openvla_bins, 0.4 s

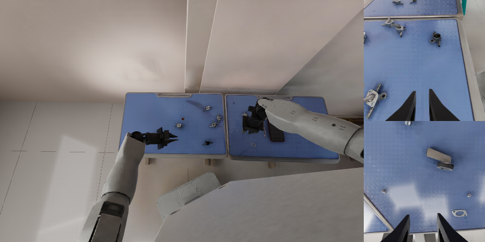R 347 58 965, -7 55 83, 97 22 -6, 31. L -33 92 941, 89 4 46, 9 96 -26, 15. Base. Head -26 70. Camera 975, 0 -34 -94

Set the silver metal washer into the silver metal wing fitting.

149 117 131 123 142 157 84 128 128 128 128 128 128 43 128 128 128 128 128
